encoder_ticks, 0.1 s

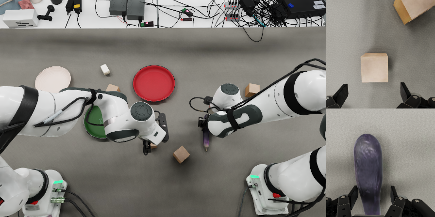R joints 24 9 16 -157 15 158 40, 255 -272 26, -17 4 -98, -21 -98 0, 60. L joints -40 13 -27 -135 10 145 8, 192 51 105, 0 0 -100, -99 -13 0, 89. Camera -55 -1 1053, 39 -3 -92, -3 -100 2
2325,2146,2233,263,2224,3850,2499,60,1593,2190,1742,517,2164,3696,2134,89

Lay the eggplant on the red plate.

2322,2160,2230,280,2225,3836,2486,43,1593,2190,1742,517,2164,3696,2134,89
